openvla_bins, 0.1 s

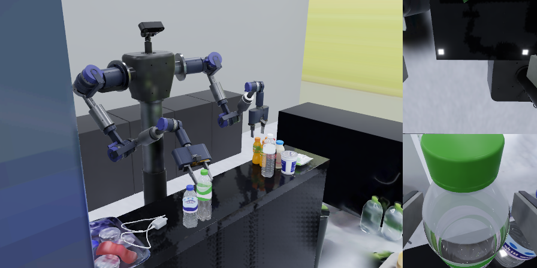R 8 192 1482, 39 74 -55, -89 16 -43, 63. L 354 -3 2242, 0 93 37, -74 24 -63, 90. Camera 875, 0 -94 -34

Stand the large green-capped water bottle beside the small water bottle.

128 127 127 127 128 128 213 128 128 128 128 128 128 251
